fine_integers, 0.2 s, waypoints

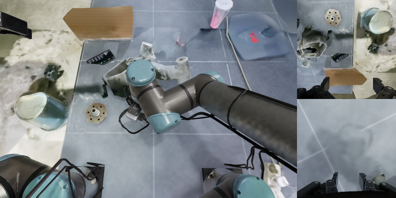R 298 27 79, 0 0 -100, 46 89 0, 46. L 372 341 443, 49 0 -87, 2 100 1, 87. Camera 73 2 748, 39 1 -92, 1 -100 -1
29794,2716,7864,7502,30505,8,4580,37218,34127,44256,289,26265,88,8748

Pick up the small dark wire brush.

29972,2323,7693,7520,30510,-23,4563,37219,34126,44255,289,26265,88,8752
